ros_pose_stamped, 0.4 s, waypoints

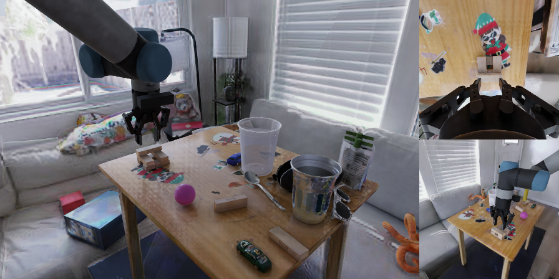R 523 210 80, 2 15 -99, -98 19 1, 45. Camera 126 -455 388, 65 66 -39, 71 -71 -2
pose: {position: {x: 0.5231, y: 0.2105, z: 0.0800}, orientation: {x: -0.634, y: 0.770, z: 0.050, w: 0.055}}
gripper: {position: 0.0450}

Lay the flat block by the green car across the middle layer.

pose: {position: {x: 0.5605, y: 0.0702, z: 0.0896}, orientation: {x: -0.630, y: 0.772, z: 0.058, w: 0.056}}
